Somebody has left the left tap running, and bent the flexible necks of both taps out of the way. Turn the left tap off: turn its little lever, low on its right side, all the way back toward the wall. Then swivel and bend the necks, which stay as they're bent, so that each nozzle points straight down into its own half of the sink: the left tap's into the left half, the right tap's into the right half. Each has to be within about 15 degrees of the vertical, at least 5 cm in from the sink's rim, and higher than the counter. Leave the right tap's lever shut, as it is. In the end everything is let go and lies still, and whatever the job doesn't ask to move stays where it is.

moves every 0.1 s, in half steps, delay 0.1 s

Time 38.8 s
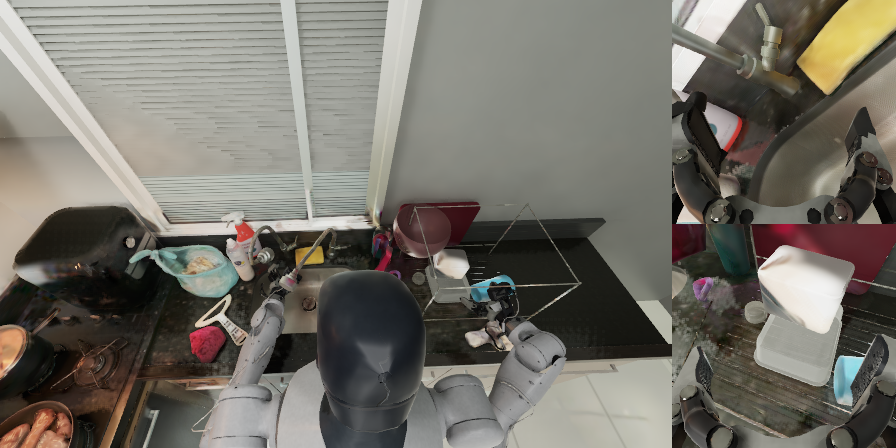C551 R618722360462526589592498540121e597747253 L446752397513518597573565478104e418742258

L478528449489506480500
L469534440487506482500
L458518446483506480500
L442496456479504479500
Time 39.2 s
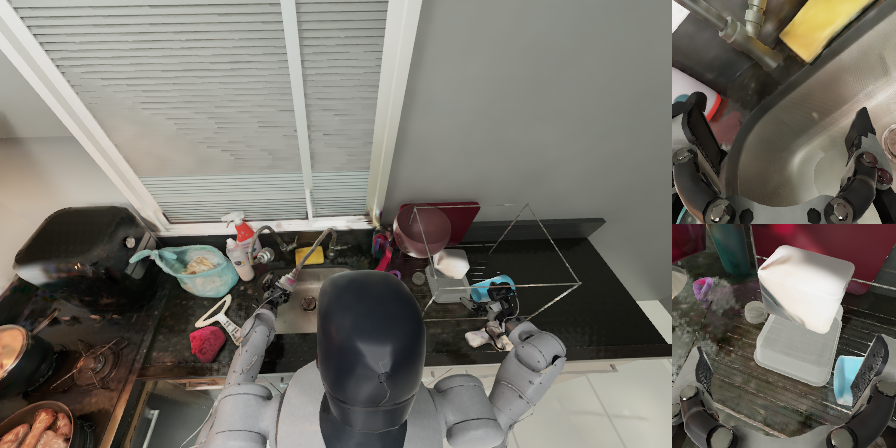C551 R618722360462526589592498540121e597747253 L441756387523525594580550467104e414739249

L449488472485500484500
L448482476486500486500
L444480471480502483500
L441476480484500487500
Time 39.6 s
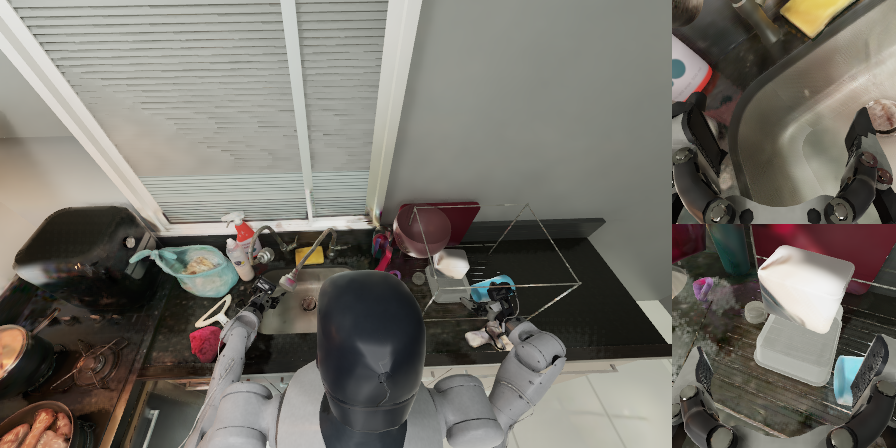C551 R618722360462526589592498540121e597747253 L431753380528534590585534460104e409735245

L444474480485500484500
L441474474479502479500
L446478480483500486500e466472500
L465472484483500483500
